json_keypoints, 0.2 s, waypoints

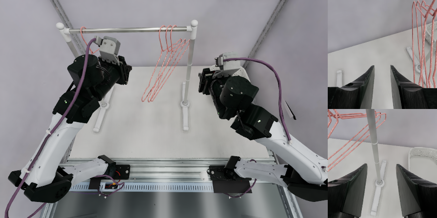R 276 -135 439, 99 14 -2, 14 -99 2, 46. L 315 166 441, 94 -32 -13, -33 -94 -3, 24. Camera -121 11 851, 51 2 -86, 1 -100 -2
{"right": {"points": [157.5, -151.8, 440.6, 271.5, -101.9, 438.3, 281.0, -167.1, 439.4]}, "left": {"points": [202.9, 204.4, 457.3, 308.2, 145.2, 440.6, 322.6, 186.6, 441.9]}}

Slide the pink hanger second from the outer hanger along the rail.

{"right": {"points": [157.5, -151.7, 440.5, 271.5, -101.5, 438.1, 281.1, -167.5, 439.2]}, "left": {"points": [210.7, 168.9, 466.2, 314.4, 106.6, 454.6, 328.9, 142.5, 454.9]}}
